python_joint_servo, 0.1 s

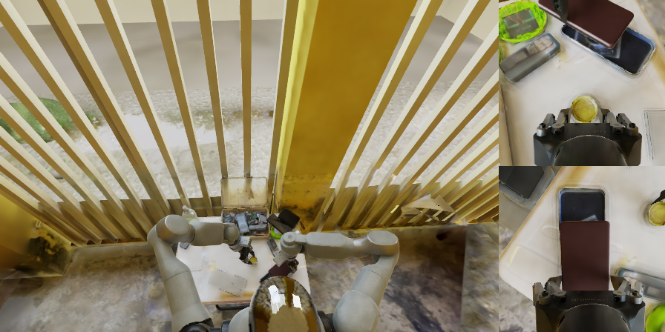R joints 6 46 -71 115 -12 -39 -72, 326 -134 54, 1 0 -100, 83 55 1, 79. L joints 149 66 -65 -92 -56 4 30, 384 35 15, -15 -38 -91, -93 37 0, 44. Camera -52 56 1333, 65 -4 -76, -9 -100 -3
right.servo_j([0.097, 0.810, -1.240, 2.014, -0.201, -0.682, -1.251])
right.gripper.move(0.079)
left.servo_j([2.599, 1.150, -1.136, -1.607, -0.971, 0.075, 0.519])
left.gripper.move(0.044)

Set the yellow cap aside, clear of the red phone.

right.servo_j([0.092, 0.814, -1.240, 2.014, -0.201, -0.683, -1.252])
right.gripper.move(0.039)
left.gripper.move(0.004)
